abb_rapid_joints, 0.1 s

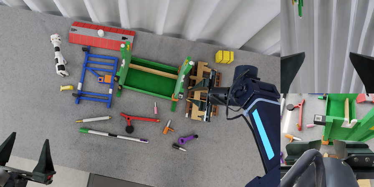R joints -4 144 106 -52 -42 85, 477 -170 115, 7 67 -74, 100 0 9, 29. L joints -3 4 0 -2 -1 -3, 246 248 290, 100 -2 -9, 2 100 -5, 86. Camera 311 -16 768, 21 3 -98, 18 -98 1
T_ROB_R: MoveAbsJ [-4.1,143.5,106.5,-51.5,-42.2,84.6], vmax, fine, tool0;
T_ROB_R: g_MoveTo 29.3;
T_ROB_L: MoveAbsJ [-2.6,3.6,0.0,-1.7,-1.3,-2.8], vmax, fine, tool0;
T_ROB_L: g_MoveTo 85.6;

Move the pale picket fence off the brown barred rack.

T_ROB_R: MoveAbsJ [-4.3,141.8,103.9,-45.5,-34.9,68.7], vmax, fine, tool0;
T_ROB_R: g_MoveTo 30.1;
